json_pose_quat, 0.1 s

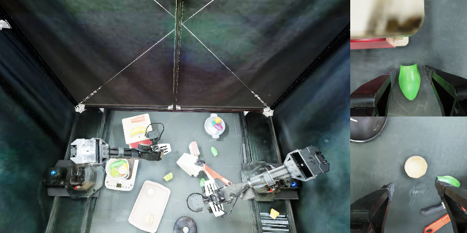R -103 -162 81, -6 26 -96, 96 27 1, 62. L 164 95 12, 43 6 -90, 27 -96 6, 45. Camera -168 14 1135, 44 -2 -90, 1 -100 2
{"right": {"position": [-0.103, -0.162, 0.081], "rotation": [0.103, -0.599, -0.790, -0.084], "gripper": 0.062}, "left": {"position": [0.164, 0.095, 0.012], "rotation": [0.001, -0.966, -0.138, -0.221], "gripper": 0.045}}

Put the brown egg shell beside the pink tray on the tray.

{"right": {"position": [-0.103, -0.163, 0.079], "rotation": [0.101, -0.599, -0.790, -0.082], "gripper": 0.063}, "left": {"position": [0.165, 0.101, 0.006], "rotation": [0.012, -0.965, -0.144, -0.218], "gripper": 0.044}}
